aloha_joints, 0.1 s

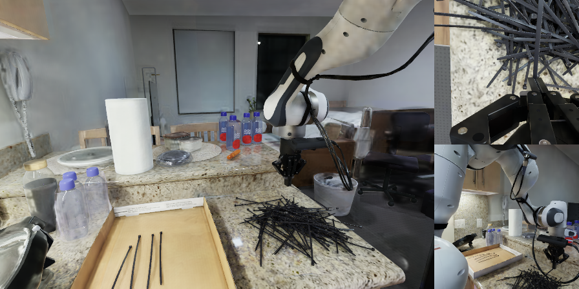R joints 0 13 -15 -123 6 136 -10, 546 -138 97, 0 2 -100, 14 99 2, 4. Camera 21 402 426, 87 -43 -25, -44 -90 -2
[0.001, 0.222, -0.257, -2.150, 0.108, 2.372, -0.171, 0.04]

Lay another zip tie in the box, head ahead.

[-0.006, 0.179, -0.250, -2.154, 0.062, 2.341, -0.319, 0.00]
